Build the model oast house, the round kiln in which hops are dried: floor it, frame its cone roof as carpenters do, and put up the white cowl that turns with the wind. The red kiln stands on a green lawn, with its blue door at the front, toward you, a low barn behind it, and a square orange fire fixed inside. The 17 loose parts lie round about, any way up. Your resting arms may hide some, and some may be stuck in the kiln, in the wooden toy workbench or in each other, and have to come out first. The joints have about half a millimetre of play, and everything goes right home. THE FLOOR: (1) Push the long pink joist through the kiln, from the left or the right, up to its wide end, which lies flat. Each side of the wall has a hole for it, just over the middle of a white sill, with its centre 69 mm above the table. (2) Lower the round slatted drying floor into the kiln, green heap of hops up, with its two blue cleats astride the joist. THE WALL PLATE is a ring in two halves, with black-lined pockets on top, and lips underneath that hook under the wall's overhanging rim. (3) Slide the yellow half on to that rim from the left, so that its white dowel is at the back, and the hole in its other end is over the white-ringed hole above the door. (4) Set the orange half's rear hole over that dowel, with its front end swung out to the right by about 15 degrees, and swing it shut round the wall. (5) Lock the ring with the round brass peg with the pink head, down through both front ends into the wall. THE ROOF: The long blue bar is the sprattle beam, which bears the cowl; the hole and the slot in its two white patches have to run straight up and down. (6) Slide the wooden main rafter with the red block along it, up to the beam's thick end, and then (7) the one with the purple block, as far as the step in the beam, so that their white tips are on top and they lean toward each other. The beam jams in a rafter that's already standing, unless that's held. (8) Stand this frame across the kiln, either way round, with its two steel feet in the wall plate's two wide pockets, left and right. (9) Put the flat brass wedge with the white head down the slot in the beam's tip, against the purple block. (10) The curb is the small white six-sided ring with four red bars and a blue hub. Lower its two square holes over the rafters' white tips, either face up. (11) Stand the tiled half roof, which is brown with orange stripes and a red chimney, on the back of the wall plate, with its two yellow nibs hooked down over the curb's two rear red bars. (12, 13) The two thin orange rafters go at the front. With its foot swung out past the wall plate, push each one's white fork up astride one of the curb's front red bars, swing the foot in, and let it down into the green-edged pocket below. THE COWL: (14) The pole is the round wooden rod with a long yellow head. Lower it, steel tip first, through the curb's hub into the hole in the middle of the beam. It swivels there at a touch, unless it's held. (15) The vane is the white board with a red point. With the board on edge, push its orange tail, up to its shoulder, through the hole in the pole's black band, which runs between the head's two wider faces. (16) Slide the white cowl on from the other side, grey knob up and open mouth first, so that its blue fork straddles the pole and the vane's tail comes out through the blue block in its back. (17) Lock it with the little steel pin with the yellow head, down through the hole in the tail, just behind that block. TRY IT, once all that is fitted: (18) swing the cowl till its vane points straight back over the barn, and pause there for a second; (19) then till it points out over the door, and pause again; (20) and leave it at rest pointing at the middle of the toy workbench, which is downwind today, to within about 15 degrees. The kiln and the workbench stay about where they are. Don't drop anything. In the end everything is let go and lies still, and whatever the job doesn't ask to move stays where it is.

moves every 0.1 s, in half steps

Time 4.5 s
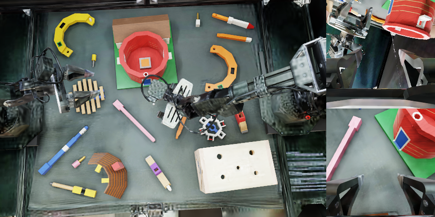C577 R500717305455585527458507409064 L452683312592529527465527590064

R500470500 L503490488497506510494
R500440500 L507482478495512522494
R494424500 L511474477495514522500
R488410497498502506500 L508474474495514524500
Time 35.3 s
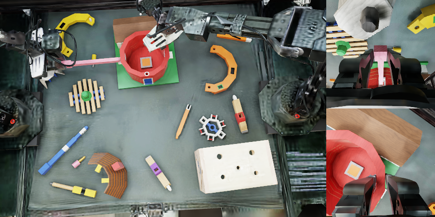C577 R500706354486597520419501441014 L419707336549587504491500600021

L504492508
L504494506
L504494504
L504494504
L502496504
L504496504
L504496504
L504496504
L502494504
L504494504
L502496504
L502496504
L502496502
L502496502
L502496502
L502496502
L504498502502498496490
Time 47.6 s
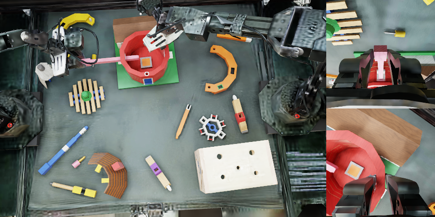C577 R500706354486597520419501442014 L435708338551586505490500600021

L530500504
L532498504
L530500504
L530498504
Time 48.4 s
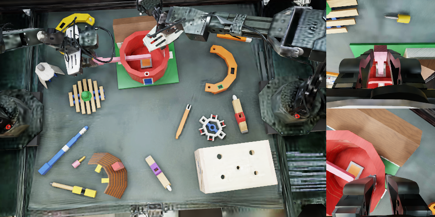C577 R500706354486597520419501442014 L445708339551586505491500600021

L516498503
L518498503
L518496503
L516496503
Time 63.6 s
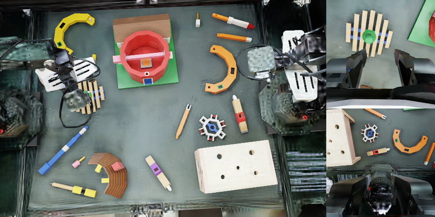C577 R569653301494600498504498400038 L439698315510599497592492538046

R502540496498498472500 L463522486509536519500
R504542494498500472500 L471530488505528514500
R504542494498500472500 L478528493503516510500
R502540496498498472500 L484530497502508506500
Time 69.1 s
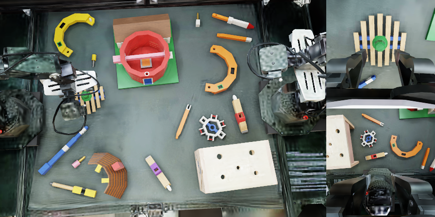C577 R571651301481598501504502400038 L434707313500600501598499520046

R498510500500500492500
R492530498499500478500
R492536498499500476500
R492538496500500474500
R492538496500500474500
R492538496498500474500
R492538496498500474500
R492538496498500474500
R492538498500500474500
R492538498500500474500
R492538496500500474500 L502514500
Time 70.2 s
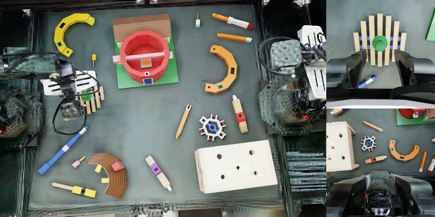C577 R571648301476597501504502400038 L434708313500600501598499520046

R492538496500500474500 L500528500
R492538498500500474500 L500536500
R492538496498500474500 L494536498
R492538496498500474500 L490532497
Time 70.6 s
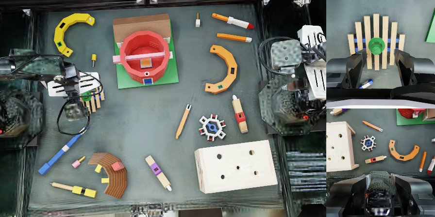C577 R571648301476597501504502400038 L436711313502600501598498520046

R492538496498500474500 L490522497
R492538498500500474500 L490520497
R492538498500500474500 L488520497
R492538498500500474500 L488522497
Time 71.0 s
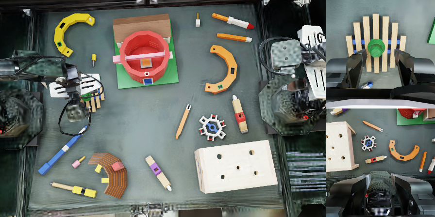C577 R571648301476597501504502400038 L436714313502600501598498520046

R492538496498500474500 L488524497
R492538496498500474500 L490522497
R492538496500500474500 L488516497
R492538498500500474500 L488510497
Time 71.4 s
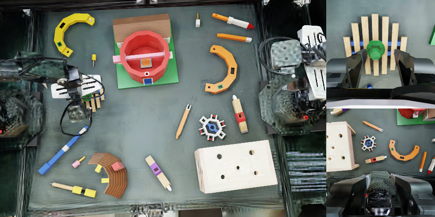C577 R571648301476597501504502400038 L436717313502600501598498520046

R492538498500500474500 L488508497
R492538498500500474500 L488506497
R492538496500498474500 L488506497
R492538496498500474500 L488506497
R492538496498500474500 L488506497
R492538496498500474500 L488506497
R492538496500500474500 L488506497
R492538498500500474500 L488506497
R492538496500500474500 L488506497
R492538498500500474500 L488506497
R492538496498500474500 L492504500
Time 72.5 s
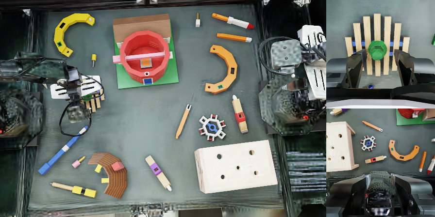C577 R571648301476597501504503400038 L435717313501600501598499520046

R492538496498500474500 L494502500
R492538496498500474500
R492538496500500474500
R492538498500500474500
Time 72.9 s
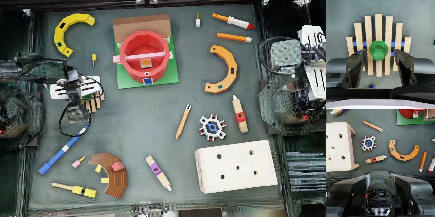C577 R571648301476597501504502400038 L435718313500600501598500520046

R492538496500498474500 L500500500500500500460
R492538498500500474500 L500500500500500500460
R492538498500500474500 L500500500500500500466
R492538496498500474500 L500500500500500498479
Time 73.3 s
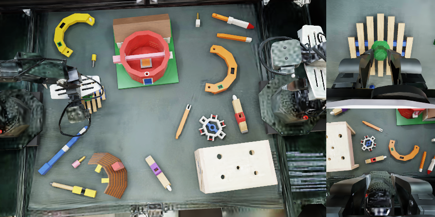C577 R571648301476597501504502400038 L434718313500600501598500520022

R492538496498500474500 L500500500500500500479
R492538496498500474500 L500500500500500500479
R492538496500500474500
R492538498500500474500
R492538496500498474500
R492538498500500474500
R492538496500500474500
R492538496498500474500
R492538496498500474500
R492538496500500474500
R492538496500500474500
R492538496500498474500
R492538496498500474500
R492538496498500474500
R492538496500500474500
R492538498500500474500
R492538498500498474500
R492538496498500474500 L500484500
R492538496498500474500 L500466500
R492538496500500474500 L502444502
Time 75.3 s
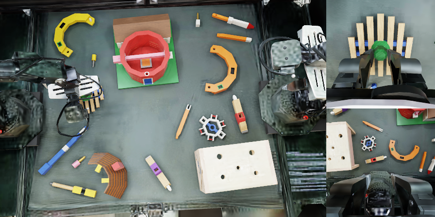C577 R571648301476597501504502400038 L433716312499600501598501520022

R492538498500500474500 L508430502
R492538496500498474500 L516420505500490496490
R492538496498500474500 L522416507500478496490
R492538496498500474500 L531430512500466496490
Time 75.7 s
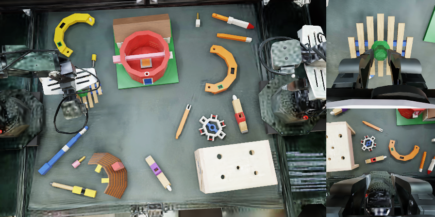C577 R571648301476597501504502400038 L435703313499600501596500528022

R492538496500500474500 L535444516500460498490
R492538498500500474500 L537456518500456498490
R492538496500498474500 L539462518500456498490
R492538496498500474500 L537466520500454496490
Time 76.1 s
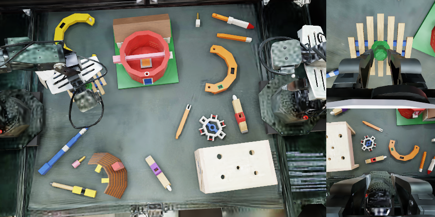C577 R571648301476597501504502400038 L439697315499600501587500549022

R492538496498500474500 L537468520500454496490
R492538496500500474500 L537468522500454496490
R492538498500500474500 L539470522500454496490
R492538496500498474500 L537470520500454496490
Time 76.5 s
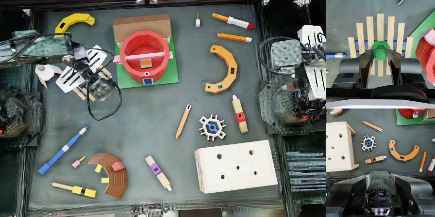C577 R571648301476597501504502400038 L445693318499600501568500574022

R492538496498500474500 L539470520500454496490
R492538496498500474500 L537472522500454496490
R492538496500500474500 L537472522500454496490
R492538498500500474500 L535472522500456496490
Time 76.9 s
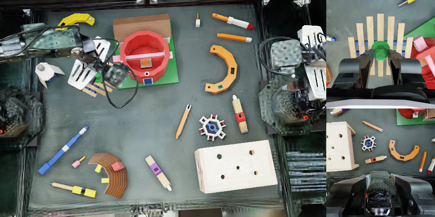C577 R571648301476597501504502400038 L450690320499600500545500590022

R492538498500500474500 L535472522500456496490
R492538496498500474500 L537472522500454494490
R492538496498500474500 L537472522502454494490
R492538496500500474500 L535474522502454496490
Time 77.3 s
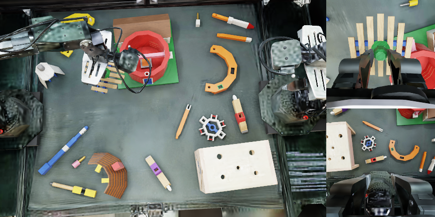C577 R571648301476597501504502400038 L455687323499600500518500598022

R492538496500500474500 L535474524502456496490
R492538496500498474500 L535474524500454494490
R492538496498500474500 L535474526502454494490
R492538496498500474500 L535474526502454494490
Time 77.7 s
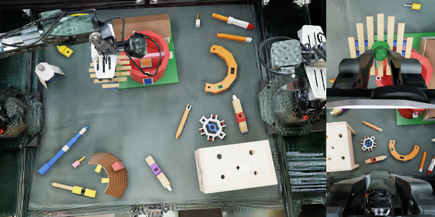C577 R571648301476597501504502400038 L460685325499600500490500599022

R492538496500500474500 L535474524502456496490
R492538498500500474500 L533474526500454494490
R492538498500500474500 L533474526502454494490
R492538496498500474500 L533476526502454494490
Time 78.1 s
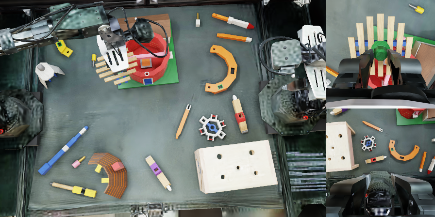C577 R571648301476597501504502400038 L465684328499600500463500593022

R492538496498498474500 L533476526502456494490
R492538496500500474500 L530476528502456494490
R492538498500500474500 L530476528502454494490
R492538496500500474500 L530478528502454494490
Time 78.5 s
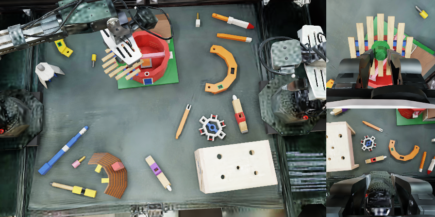C577 R571648301476597501504502400038 L470683331500600500439500579022

R492538498500500474500 L529478526502454494490
R492538496498500474500 L528478528502454496490
R492538496498500474500 L531476526502454494490
R492538496498500474500 L528478528502456494490
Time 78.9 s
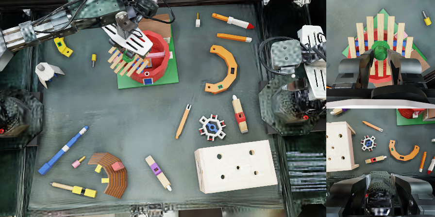C577 R571648301476597501504502400038 L474682333499600500421500561022

R492538496500500474500 L528478528502456494490
R492538498500500474500 L526478530502454494490
R492538496500500474500 L526478528502454494490
R492538498500500474500 L526478530502454494490
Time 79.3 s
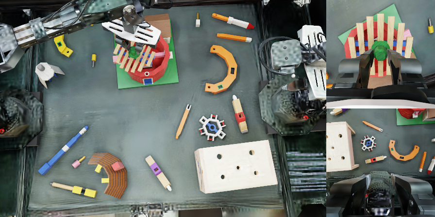C577 R571648301476597501504502400038 L479682336500600500406500534022

R492538496498500474500 L526480530502454494490
R492538496498500474500 L524480529502454494490
R492538496498500474500 L524478531504454494490
R492538496500500474500 L522480529502456494490
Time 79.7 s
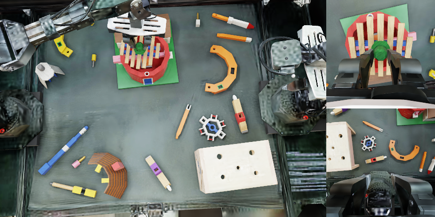C577 R571648301476597501504502400038 L483683340500600499400500507022

R492538498500500474500 L522478529504456494490
R492538496500498474500 L515494525502468496490
R492538498500500474500 L509506519502482496490
R492538496500500474500 L505514516504492496490
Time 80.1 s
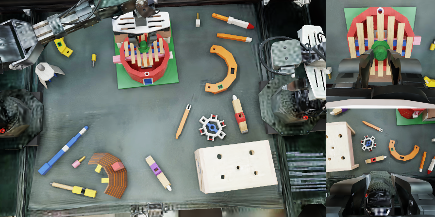C577 R571648301476597501504502400038 L485685342500600499400500490022

R492538496498500474500 L503512512504496496490
R492538496498500474500 L497512510
R492538496500500474500 L497502510
R492538496500500474500 L497500510
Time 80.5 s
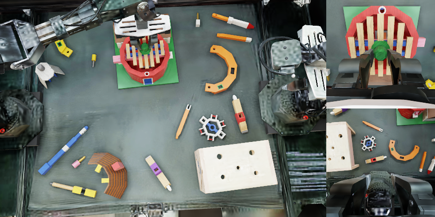C577 R571648301476597501504502400038 L486689342500600500401500490022

R492538496500498474500 L497500510
R492538496498500474500 L497504510
R492538496498500474500 L497502510
R492538496500500474500 L497502510
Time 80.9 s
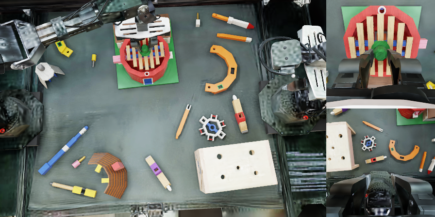C577 R571648301476597501504502400038 L486692342500600499401500490022

R492538498500500474500 L497498510
R492538498500498474500 L497492510
R492538496498500474500 L497486510
R492538496498500474500 L497484510
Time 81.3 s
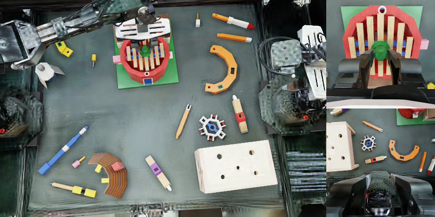C577 R571648301476597501504502400038 L486693342500600500401500490022

R492538496500500474500 L497484510
R492538498500500474500 L497486510
R492538496500498474500 L498486508
R492538496498500474500 L498486508
R492538496498500474500 L500486506
